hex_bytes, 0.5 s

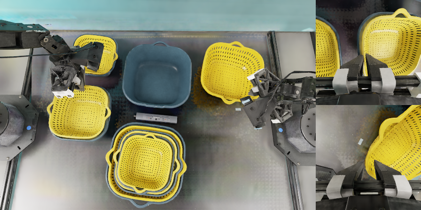R 316 644 226, -14 96 23, -51 -27 82, 20. L -211 630 249, 19 96 -22, -6 -21 -98, 2. Camera 716, 3 96 29, 100 -3 0

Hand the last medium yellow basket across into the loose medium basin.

7FA8008027FD7FB80BFFF8068288097FE8167F1C4A
